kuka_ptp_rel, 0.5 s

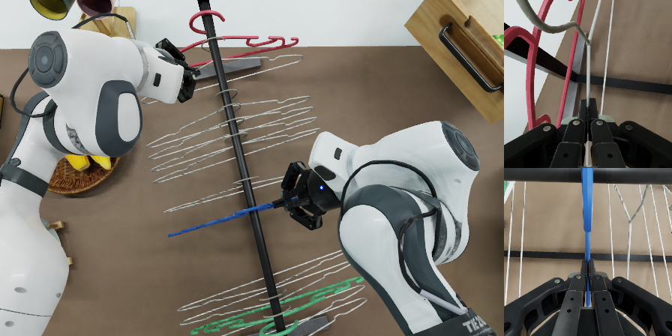R joints 42 6 -23 -111 43 112 -102, 501 -52 225, -15 58 -80, 97 25 0, 5. L joints -16 35 -3 -73 -19 132 66, 791 128 207, 35 -37 -86, -91 -36 -22, 3. Camera 467 2 874, 16 0 -99, -2 -100 0

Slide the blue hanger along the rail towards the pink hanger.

R: PTP_REL {A1 0.03, A2 0.28, A3 -0.10, A4 0.27, A5 0.05, A6 -0.19, A7 -0.13}
R: GRIP(21.6)
L: PTP_REL {A1 -0.09, A2 0.00, A3 0.09, A4 0.00, A5 -0.11, A6 0.00, A7 0.17}
L: GRIP(17.5)
